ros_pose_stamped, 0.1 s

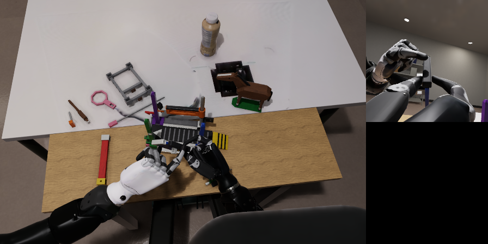R 363 44 232, 12 87 48, 96 -23 18, 12, tips -1 97 169, -1 134 177, -14 100 120, -32 100 120, -50 102 118. L 364 77 236, 82 -54 -20, -26 -67 70, 76, tips -2 80 169, -8 165 174, 7 102 116, 26 106 115, 44 111 111. Camera 117 64 872, 44 -3 -90, -8 -100 0
right_pose: {position: {x: 0.3630, y: 0.0440, z: 0.2318}, orientation: {x: -0.347, y: -0.373, z: -0.703, w: 0.496}}
right_gripper: {position: 0.0122}
right_thumb: {thumb_x: -0.0006, thumb_y: 0.0974, thumb_z: 0.1692}
right_index: {index_x: -0.0011, index_y: 0.1336, index_z: 0.1772}
right_middle: {middle_x: -0.0143, middle_y: 0.1001, middle_z: 0.1198}
right_ring: {ring_x: -0.0320, ring_y: 0.0999, ring_z: 0.1196}
right_little: {little_x: -0.0503, little_y: 0.1024, little_z: 0.1184}
left_pose: {position: {x: 0.3640, y: 0.0766, z: 0.2355}, orientation: {x: 0.772, y: 0.083, z: 0.488, w: 0.400}}
left_gripper: {position: 0.0755}
left_thumb: {thumb_x: -0.0022, thumb_y: 0.0795, thumb_z: 0.1691}
left_index: {index_x: -0.0081, index_y: 0.1646, index_z: 0.1736}
left_middle: {middle_x: 0.0073, middle_y: 0.1021, middle_z: 0.1160}
left_ring: {ring_x: 0.0262, ring_y: 0.1063, ring_z: 0.1148}
left_little: {little_x: 0.0442, little_y: 0.1109, little_z: 0.1114}

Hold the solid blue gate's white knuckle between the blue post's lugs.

right_pose: {position: {x: 0.3630, y: 0.0439, z: 0.2318}, orientation: {x: -0.347, y: -0.372, z: -0.703, w: 0.496}}
right_gripper: {position: 0.0000}
right_thumb: {thumb_x: -0.0006, thumb_y: 0.0973, thumb_z: 0.1692}
right_index: {index_x: -0.0011, index_y: 0.1337, index_z: 0.1772}
right_ring: {ring_x: -0.0320, ring_y: 0.1000, ring_z: 0.1194}
left_pose: {position: {x: 0.3518, y: 0.0844, z: 0.2372}, orientation: {x: 0.772, y: 0.084, z: 0.488, w: 0.399}}
left_gripper: {position: 0.0807}
left_thumb: {thumb_x: -0.0022, thumb_y: 0.0796, thumb_z: 0.1691}
